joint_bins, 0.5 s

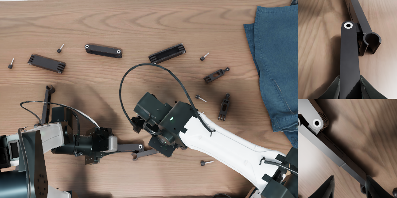R joints 50 94 65 -55 -2 -8, 196 -11 92, 4 10 -99, 85 -53 -2, 33. L joints 6 98 28 -29 53 100, 187 136 25, 1 -81 -59, -100 -2 1, 19. Camera 30 19 907, 34 1 -94, -2 -100 -2

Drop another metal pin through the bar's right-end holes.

131 137 134 119 153 196 90 128 128 128 128 128 128 32
